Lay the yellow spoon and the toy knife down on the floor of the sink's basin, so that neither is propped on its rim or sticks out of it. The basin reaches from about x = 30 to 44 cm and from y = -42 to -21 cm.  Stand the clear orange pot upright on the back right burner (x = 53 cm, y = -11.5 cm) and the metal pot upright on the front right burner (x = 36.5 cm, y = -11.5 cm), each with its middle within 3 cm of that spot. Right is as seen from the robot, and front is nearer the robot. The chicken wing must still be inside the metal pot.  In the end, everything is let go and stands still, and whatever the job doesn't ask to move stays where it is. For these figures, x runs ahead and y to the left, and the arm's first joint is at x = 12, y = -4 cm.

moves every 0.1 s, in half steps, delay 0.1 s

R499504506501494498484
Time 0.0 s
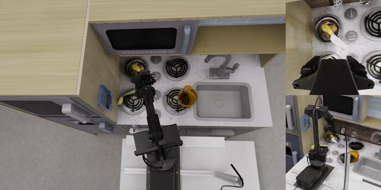C571 R477692329487593534402483508056

R496504518505488498484
R493516532509476495490
R488522543512466495500
R490526553513462495500
R490528556513460495500
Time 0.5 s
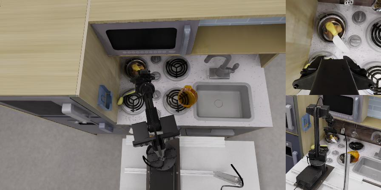C571 R475698332482593533403489479041

R492528556514462494500
R494530557514462494500
R495530555512462493500
R498530555512466493500
R498520544511476496500
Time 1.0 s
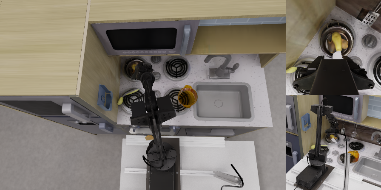C571 R474707343475591533418499442041

R499510533507486499500
R501500521504496500500
R502496514
R499494511
R500494509
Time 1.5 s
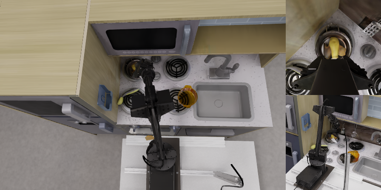C571 R474709346474591534423502437041

R502492510
R502494510
R499496506
R500496504
hold
hold
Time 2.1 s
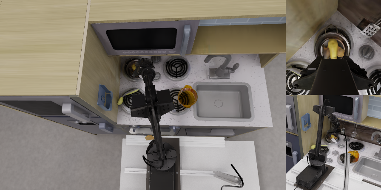C571 R474709347474590535422502437041

hold
R496506503
R493512505
R487522509
R481532511500502500500
R483532512
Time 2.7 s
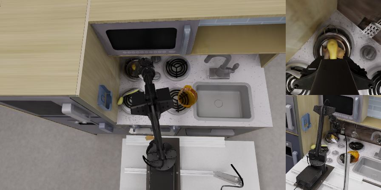C571 R474712349474590534421500439041

R482528509
R488518507
R492510507
R493504505503500499494
R494502504503500499494
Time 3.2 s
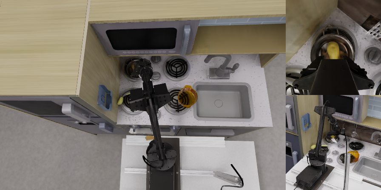C571 R472716350474591534421500439039

R496502500503500499488
R495500502503498499488
R496500503503498499488
R496500500503498499488
R497500501503500499488
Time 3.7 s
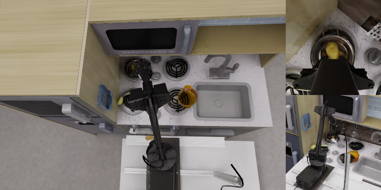C571 R471716350474590535421500439022

R498500499500500500488
R499500497500500500494
R500500500500500500494
R503492495500500500494
R506482492500500500504
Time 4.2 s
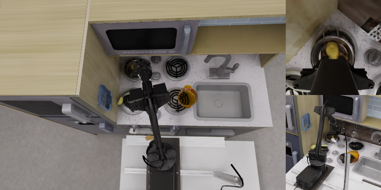C571 R471716351474590535421501439022

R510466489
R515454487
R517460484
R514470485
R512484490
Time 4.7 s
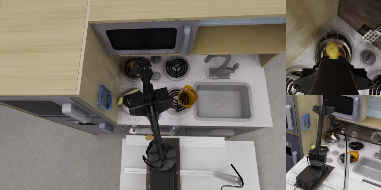C571 R472708349473589538421502439020

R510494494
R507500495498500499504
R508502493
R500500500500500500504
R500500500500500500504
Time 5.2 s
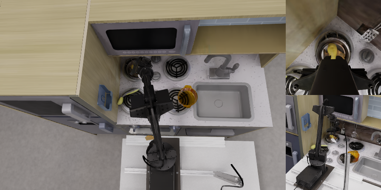C571 R472707349473589537421502439010

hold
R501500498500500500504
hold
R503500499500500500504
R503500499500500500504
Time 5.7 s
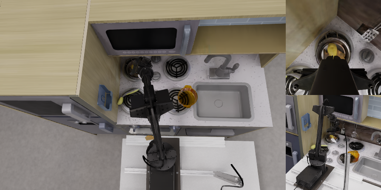C571 R472707349473589537421502439001

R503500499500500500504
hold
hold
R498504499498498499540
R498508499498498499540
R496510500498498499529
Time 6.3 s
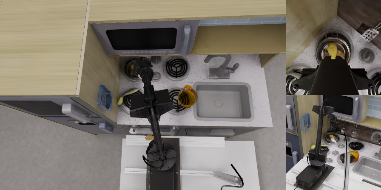C571 R472707349473589537421502439030

R493510501496496498510
R493506501
R496506498
R498504499
hold
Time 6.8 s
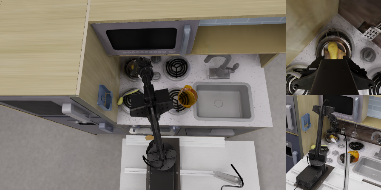C571 R472709348474590536421502438039

hold
R496502500
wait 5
R496506503
R497512505
R493524510
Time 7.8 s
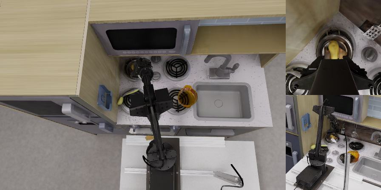C571 R472711347474591533422500437039

R488528516
R488528516
R489524517504504502500
R493514514504504502500
R495508511
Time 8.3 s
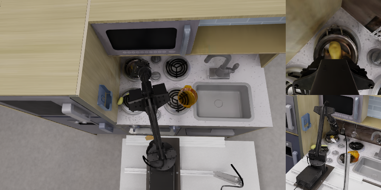C571 R470717349474591532422500437039

R496502509504504502494
R498500508504504502494
R500500504502502501488
R499498506502502501488
R499498506502502501488
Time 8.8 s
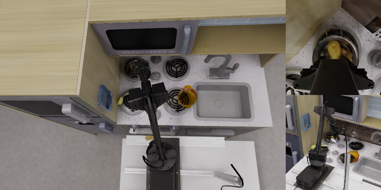C571 R470718350474591533422500437026

R499496506504502502488
R498498504502502501488
R499500502502502501494
R501498503502500501494
R504490497500502500494
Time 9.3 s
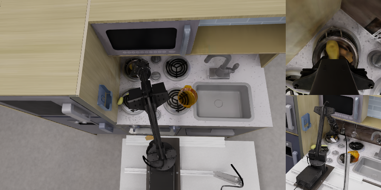C571 R469718350474590534422501438024

R505482494500502500504
R512468486
R515456483
R515460483
R514472485
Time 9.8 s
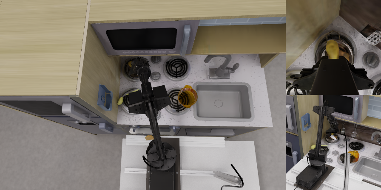C571 R470710350473589537422503437024

R512486488
R509496491
R506502492
R506502492
R508500493
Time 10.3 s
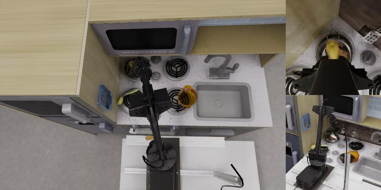C571 R471708349473589537422502438024

R504502496
hold
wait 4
R515496492499494502500
R530492484498490504500
R566488470496486507500
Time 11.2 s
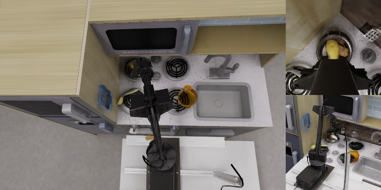C571 R474708347472590533425501433024

R591486460497480510500
R613488455496480512500
R620490450494478513500
R620486450496478513500
R622484451496478512500
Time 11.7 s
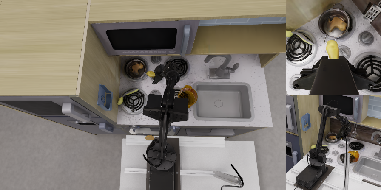C571 R499705334455587519446491416024

R624480452496476507500
R621482448496476509500
R623482454498476508500
R622488451497476510500
R618502451497476510500
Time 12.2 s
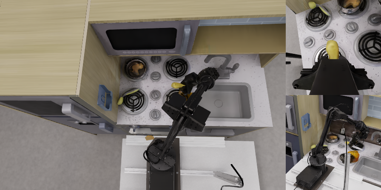C571 R527700319444583501473482405024

R615514452496474509500
R602546456496478509500
R588570465496482507500
R567592473497490505500
R551602483498494504500
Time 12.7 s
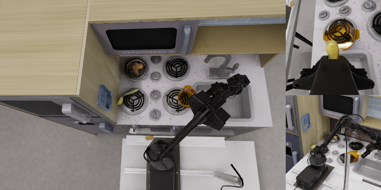C571 R550711309439578487493479403024

R541608489
R538610494
R530598497
R526586497
R519564498
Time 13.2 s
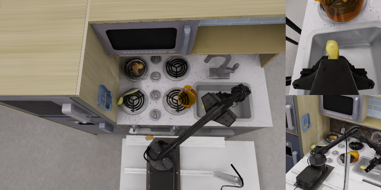C571 R558733307437577486495477403024

R513548500
R509532500
R507522504
R509512504
R506508505
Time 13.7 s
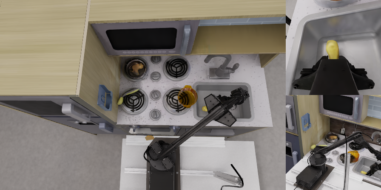C571 R559740306437576485495477403024

R504506504502500496514
R507506504502500496511
R504506504502500496507
R503506504
R503504504
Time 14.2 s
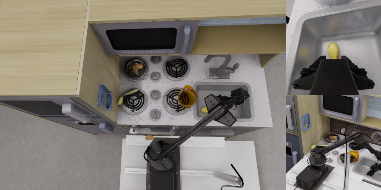C571 R560740306438577486494478403034

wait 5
R497488501
R496474503
R484446505
R477416511
R463398513502500501500
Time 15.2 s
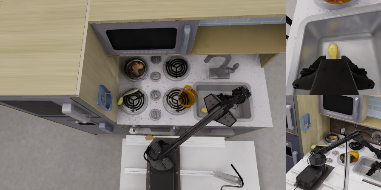C571 R560733307440579487494480402034

R451392514502502501500
R444404515504514500494
R442418518507524499494
R446440516508536497494
R447456516510544494500
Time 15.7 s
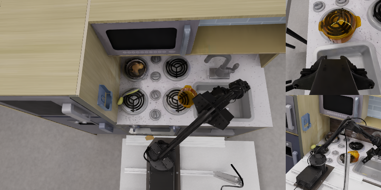C571 R548713310441581499479483404028

R447466507509546495500
R446470500509546495500
R448474497510548494500
R449476495510548494500
R445476493509548495500
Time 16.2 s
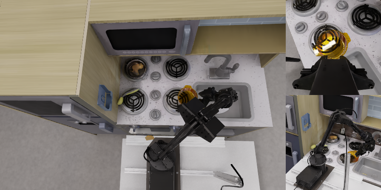C571 R536707311454584528441494420027

R446478491509548495500
R445488484510546494500
R445496480510546494500
R447506481508540497500
R452512483508534497500
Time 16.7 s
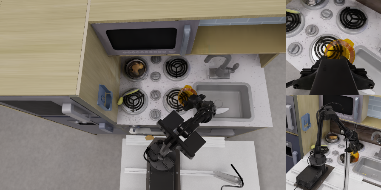C571 R524706308476583550413504451027

R462516490503520499500
R472516497499510502500
R486508502
R489504499
R495502497
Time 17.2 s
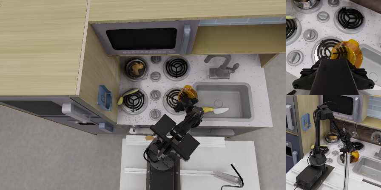C571 R519708308482582554409507460027

R493502496
R493502496
R495502497
hold
hold
hold
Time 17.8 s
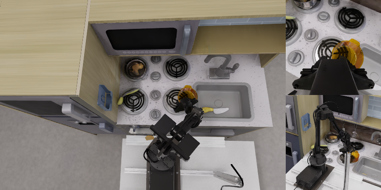C571 R519708308482582554408506461027

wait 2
R498506504
R497510510
R497522521
R497528528
R494530526
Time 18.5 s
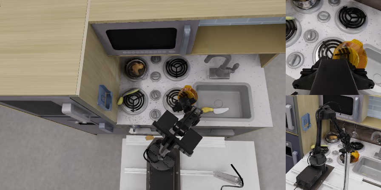C571 R516712310481582553408504461027

R496526522
R499516520
R500510513
R502504510503500499474
R505500507503500499474
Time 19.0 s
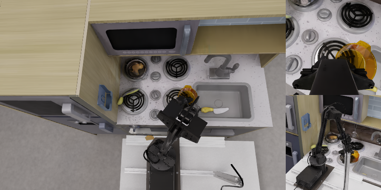C571 R515716312481582553408503461015

R504498504501498498486
R504498504
R505498507
R504498504
R504490502
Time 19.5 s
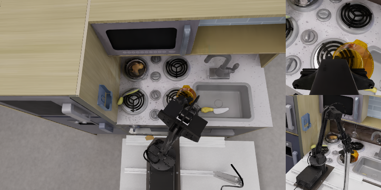C571 R516716313481582553408504461005

R503482499
R500480496
R504476497
R501484498
R501492498
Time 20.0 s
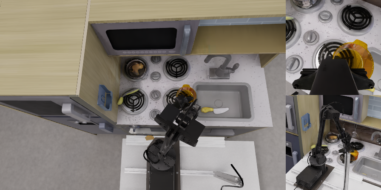C571 R515713313480583553409504459005

hold
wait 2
R496498512
R493498528
R485498557500496500496
R478498585502494501496
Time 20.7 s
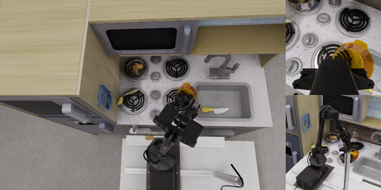C571 R515712318481582554408504462005

R471500599501488498496
R468502600501488498496
R468502600501490498496
R467504598500490500496
R473510582500492500496
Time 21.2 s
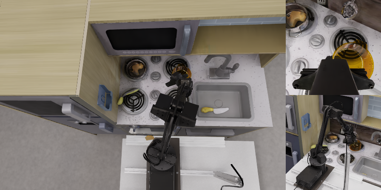C571 R510712341478582553410504456005

R478514567
R483516543
R489518528
R494516513
R496512507
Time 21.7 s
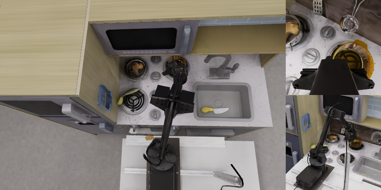C571 R508715351477582552411504454005

R496506504
R498504504
R498502504500500500520
R496502503500500500520
R496500503501500498515
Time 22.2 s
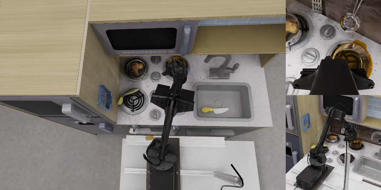C571 R508716351477583551411504454022

hold
R496500503
hold
hold
hold
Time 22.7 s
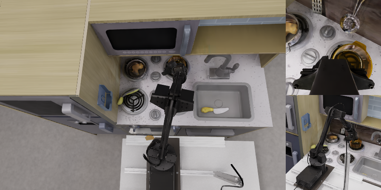C571 R507716351478583552411505454023

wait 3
R500488496
R502476492
R499454484500496500500
R497436479500492500500
R464448478499478497500
R435474470494468495500
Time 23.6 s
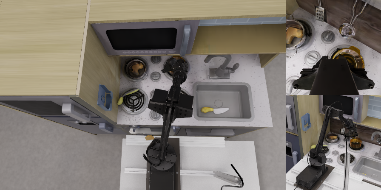C571 R507706351478582552414508450023

R404496468489458495500
R384506469488450492500
R379510469488448492500
R377510469488448492500
R390516475488454492500
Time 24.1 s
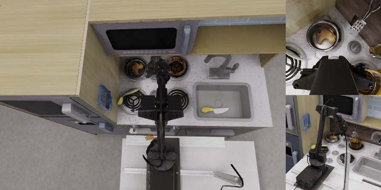C571 R483706343467588534440508421023

R401520480489460495500
R434520490493474496500
R461520492495486497500
R487514494496494498500
R499504497
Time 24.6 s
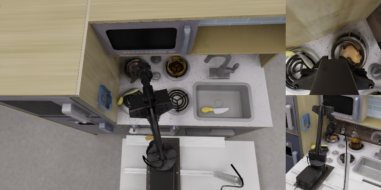C571 R469710341465591523456505410023

hold
hold
R498508499
R496514500
R491524505
R488532505496500500500
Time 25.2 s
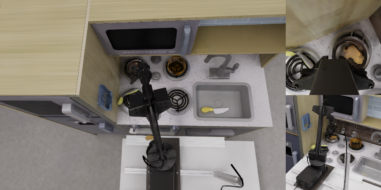C571 R468713341465591521456504410023

R488530507
R488526505
R493518505
R494512504
R497506501500502500477
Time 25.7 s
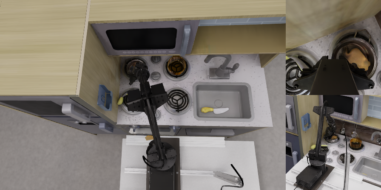C571 R466718342465592520457503410023

R497502501502502501477
R499498502502500501488
hold
hold
hold
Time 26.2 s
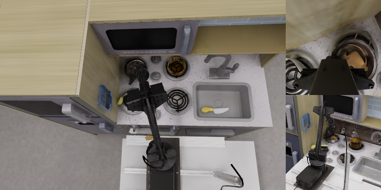C571 R466718342466592520457504410005

R499488497
R500478496
R501474494
R501466494
R499478493
R501488498
R502498496
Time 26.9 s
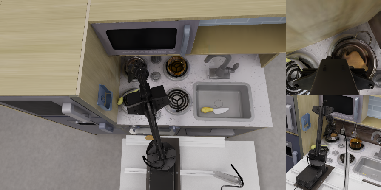C571 R465713343465591523456506410005

R500498496
R502498496
R502498496
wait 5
R513502491
R523500480
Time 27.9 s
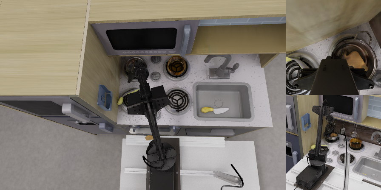C571 R466713342465591522457505410005

R550502462498498499497
R572500453499498502497
R588498443499502502497
R593498439499502502497
R592500436
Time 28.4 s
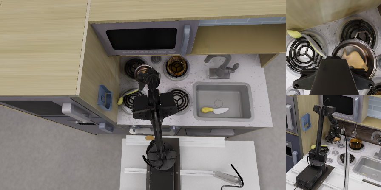C571 R481713329464592519465505407005

R593498439499502502497
R592498436499502502497
R594500437500502500497
R589504437
R585506437497502501497
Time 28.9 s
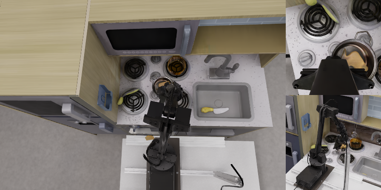C571 R502713314463591518467505406005

R569514445
R556520454
R534526468
R522528478
R509524487
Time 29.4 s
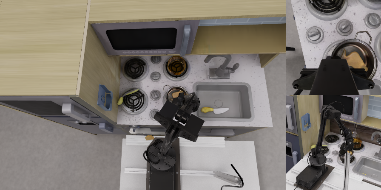C571 R514716305462591517470505405005

R505516494
R503508499
R503506499
R503504499501504498521
R504504502501502498521
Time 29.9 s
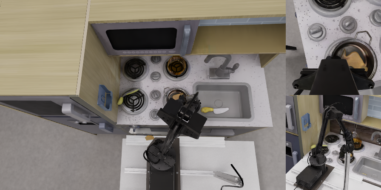C571 R514718304462591516470505405008

R503504499500504500516
R501504498
hold
hold
hold
